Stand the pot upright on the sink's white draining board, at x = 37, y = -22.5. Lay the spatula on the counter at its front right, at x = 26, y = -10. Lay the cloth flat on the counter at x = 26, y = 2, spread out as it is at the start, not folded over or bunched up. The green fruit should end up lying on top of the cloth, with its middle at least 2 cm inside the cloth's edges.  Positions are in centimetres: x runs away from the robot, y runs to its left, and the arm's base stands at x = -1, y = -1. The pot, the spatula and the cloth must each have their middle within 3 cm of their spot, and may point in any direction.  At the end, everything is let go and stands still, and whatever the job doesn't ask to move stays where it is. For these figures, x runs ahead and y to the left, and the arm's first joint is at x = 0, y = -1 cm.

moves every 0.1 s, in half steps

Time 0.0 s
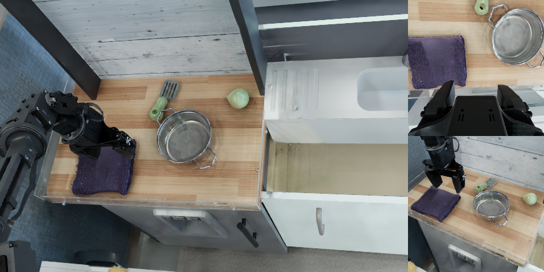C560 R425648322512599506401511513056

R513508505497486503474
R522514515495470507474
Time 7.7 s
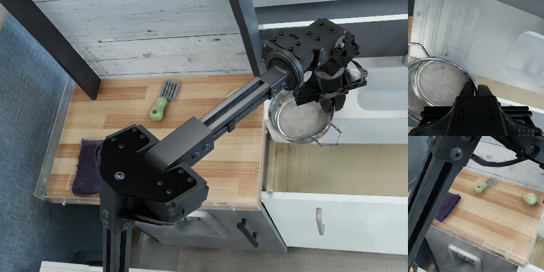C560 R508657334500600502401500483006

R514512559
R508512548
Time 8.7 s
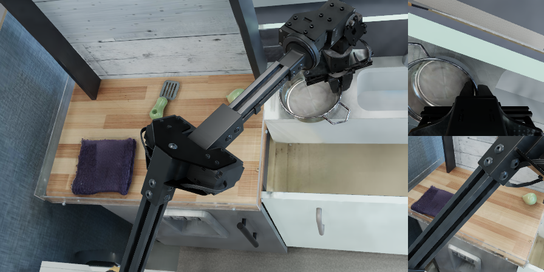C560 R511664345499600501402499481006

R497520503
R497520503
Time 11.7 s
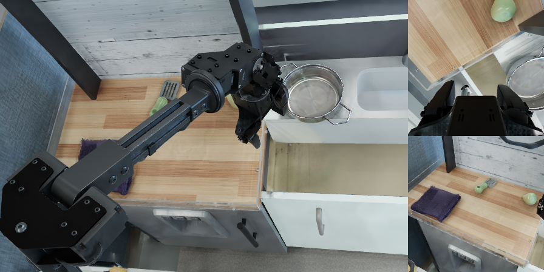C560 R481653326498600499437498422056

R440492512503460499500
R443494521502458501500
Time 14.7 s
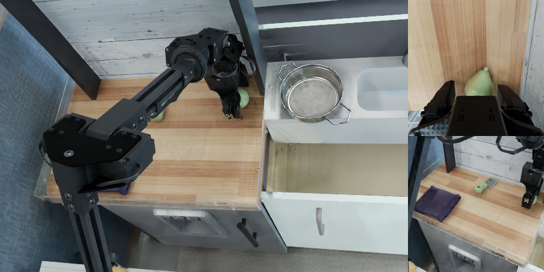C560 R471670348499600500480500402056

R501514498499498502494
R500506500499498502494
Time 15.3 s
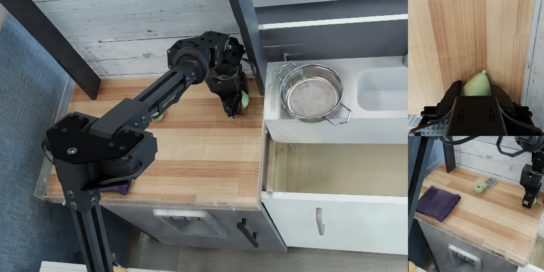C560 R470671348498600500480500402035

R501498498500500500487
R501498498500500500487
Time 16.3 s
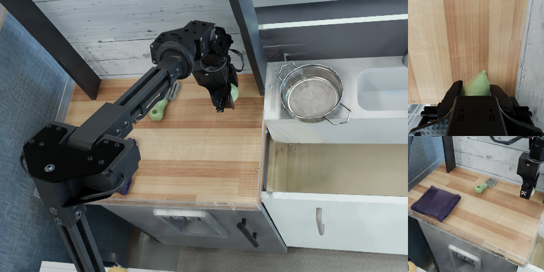C560 R468663348499600501483501401035

hold
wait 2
R476492491498516499500
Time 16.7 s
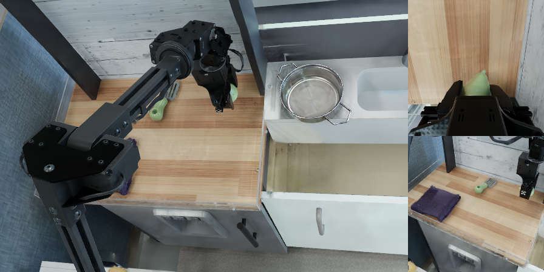C560 R467663347498600500480500402035

R454486485500530500500
R434488482500528500500
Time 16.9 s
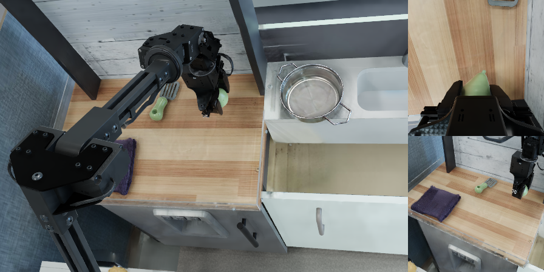C560 R462662345498600499469498405035

R428492481502524501500
R441496486503518499500
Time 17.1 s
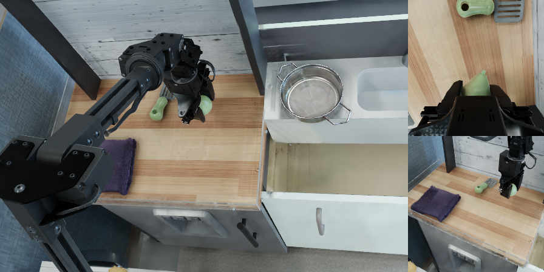C560 R455661342498600498462498408035

R442496484503520499500
R434496483503526499500
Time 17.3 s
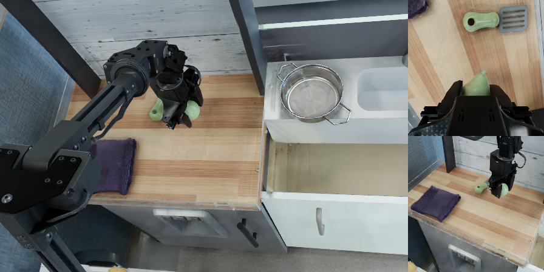C560 R450661341498600498453498412035

R447496487503518499500
R447496488504518500500
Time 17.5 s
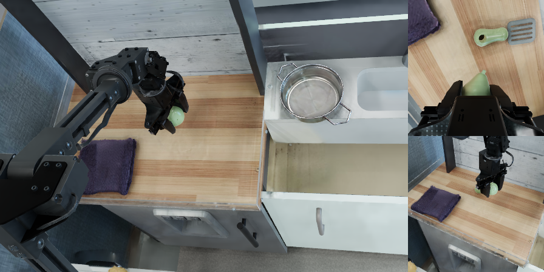C560 R444661339498600499448498415035

R437498485503528499500
R455498489503516499500
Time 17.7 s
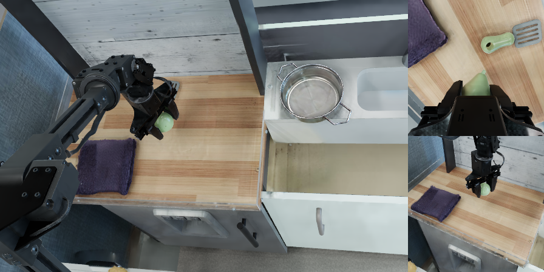C560 R439661337498600499440498420035

R452498491503514499500
R444498485503530499500
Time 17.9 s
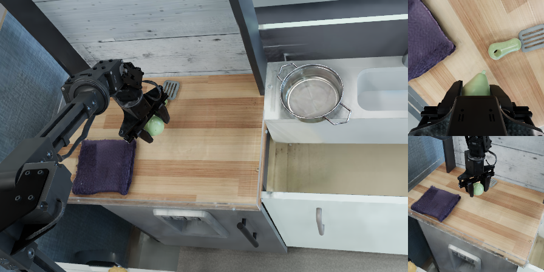C560 R435661336498600499433498426035

R432498481504530500500
R428498481504528500500
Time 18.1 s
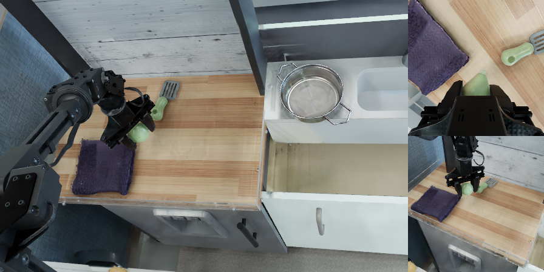C560 R428661334498600500425499434035

R432498481503528499500
R434498482503528499500
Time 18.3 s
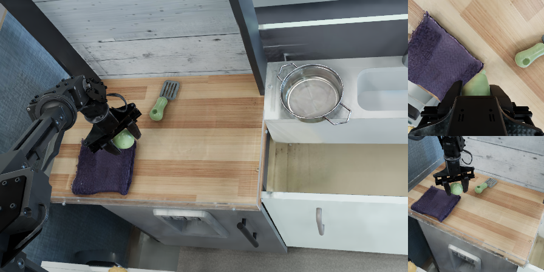C560 R422661332499600500418499443035

R438502483502528501500
R444504485503524499500
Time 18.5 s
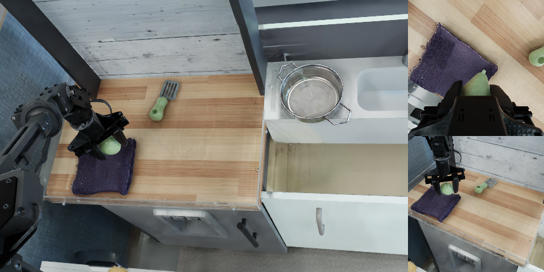C560 R416661330499600500412499452035

R459506491503516499500
R469512492502514501500
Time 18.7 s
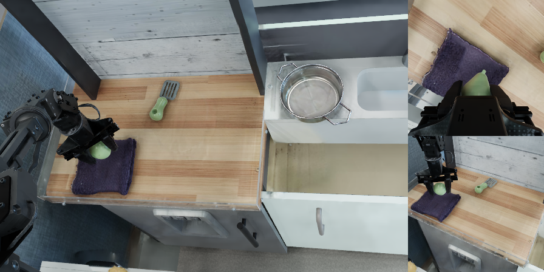C560 R412661329499600501410500457035

R476518495502516501500
R479518494502514501500
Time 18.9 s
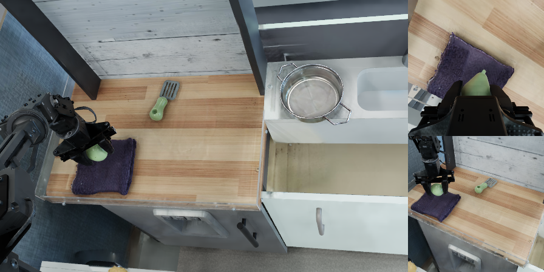C560 R410663329499600501408500462035

R482518496503510499500
R486514497501508498500
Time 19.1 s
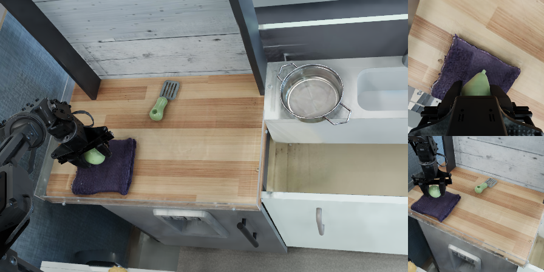C560 R409664328499600502406500465035

R493514497
R497516501
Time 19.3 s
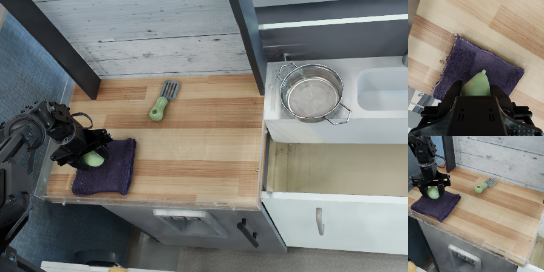C560 R408665328499600501406500465035

R501516503
R502518501
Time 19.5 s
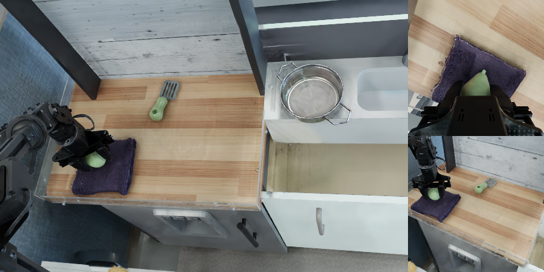C560 R408667328500600501406500465035

R499514502
R499508502502502501522
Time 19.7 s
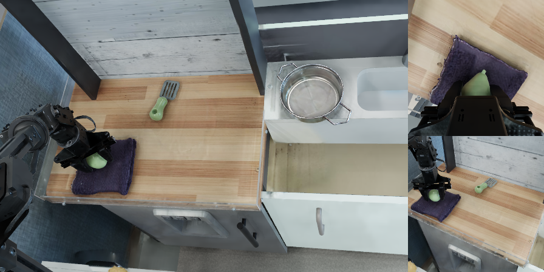C560 R408668328500600501406500465038

R501504503502504501522
R499502502502502501514
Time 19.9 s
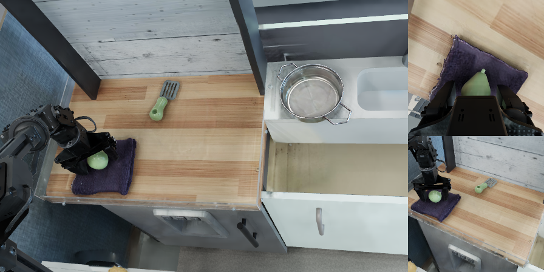C560 R408668328500600501406500465055

hold
hold
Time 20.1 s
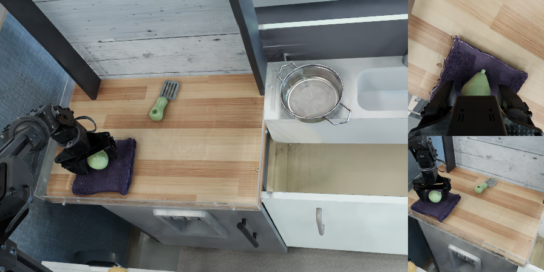C560 R408668328499600502406500465056

hold
hold
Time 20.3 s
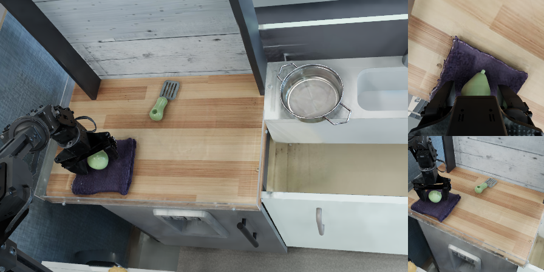C560 R408668328499600502406500466056

hold
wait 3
R500508500
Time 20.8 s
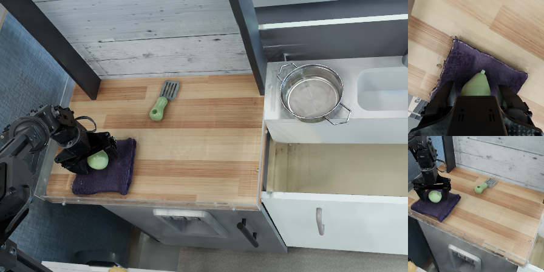C560 R408668328499600502406500466056

R500516500
R520512499
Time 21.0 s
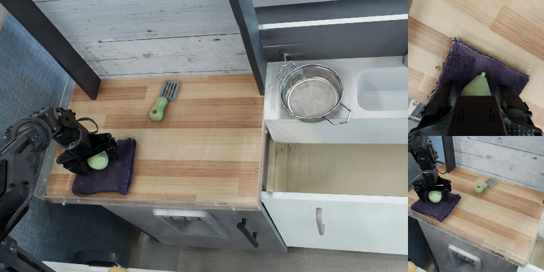C560 R408670328499600503406500466056

R537504499
R554502499
